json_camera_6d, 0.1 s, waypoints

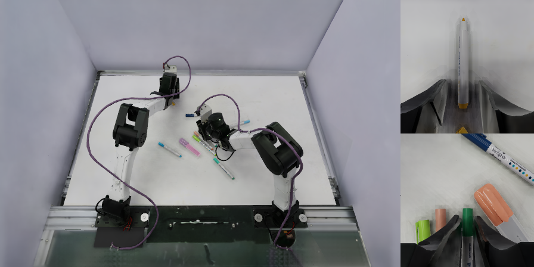R 8 -19 1089, -53 -30 80, 78 -54 31, 11. L -150 -218 1195, -3 -45 89, 100 -1 3, 40. Camera 954, 1 -50 -87
{"right": {"position": [0.008, -0.019, 1.089], "rotation": [-0.340, -0.785, -0.518, 0.778, -0.544, 0.314], "gripper": 0.011}, "left": {"position": [-0.150, -0.218, 1.195], "rotation": [0.002, -0.893, -0.451, 1.000, -0.012, 0.028], "gripper": 0.040}}

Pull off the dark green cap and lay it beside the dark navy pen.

{"right": {"position": [0.011, -0.015, 1.083], "rotation": [-0.356, -0.795, -0.491, 0.778, -0.543, 0.316], "gripper": 0.000}, "left": {"position": [-0.147, -0.259, 1.139], "rotation": [-0.021, -0.837, -0.546, 1.000, -0.026, 0.002], "gripper": 0.040}}
